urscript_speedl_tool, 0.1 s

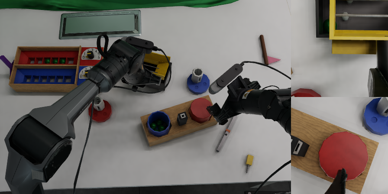R 186 730 299, -30 87 39, 76 -2 65, 83. L -48 753 375, 7 97 21, 95 0 -31, 17. Camera 858, -3 92 39, 100 4 0

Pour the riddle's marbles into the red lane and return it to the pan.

speedl(in_tool([0.000, 0.000, 0.000, 0.00, 0.00, 0.00]), a=5) # right
rq_move(41) # right
speedl(in_tool([0.009, -0.001, 0.025, 0.00, 0.00, 0.00]), a=5) # left
rq_move(249) # left
